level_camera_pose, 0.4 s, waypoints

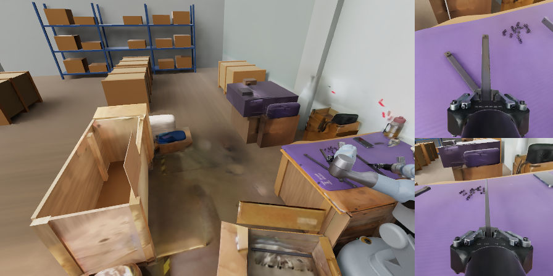R 1331 1015 1224, -16 51 85, 99 9 13, 11. L 1008 1004 1252, 13 79 60, 98 -1 -20, 22. Camera 1718, 0 53 85, 100 0 0
R833754556484551585599509513011 L752751563513579560598499480022

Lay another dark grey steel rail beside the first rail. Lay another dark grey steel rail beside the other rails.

R814752559464548580591536519000 L718749545492579561599497516000
